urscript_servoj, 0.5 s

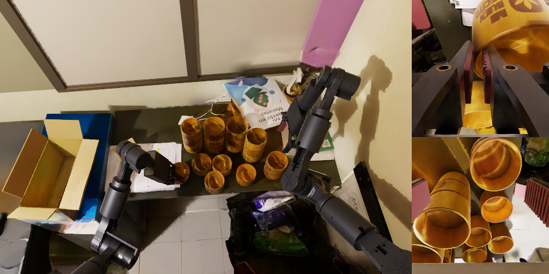R joints -25 95 147 -80 -35 129 64, 553 -289 216, -6 15 -99, -100 0 6, 86. L joints 35 105 -97 -78 -20 110 -125, 491 119 55, 3 -40 -92, 99 -9 7, 8. Camera 17 18 1270, 48 -2 -88, -7 -100 -2
servoj([-0.4371, 1.6617, 2.5684, -1.3951, -0.6057, 2.2443, 1.1187]) # right
rq_move(0) # right
servoj([0.6024, 1.8409, -1.6910, -1.3615, -0.3525, 1.9136, -2.1753]) # left
rq_move(231) # left

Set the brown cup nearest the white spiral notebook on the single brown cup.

servoj([0.5551, 1.8133, -1.7513, -1.4529, -0.4729, 1.9976, -2.2371]) # left
rq_move(255) # left
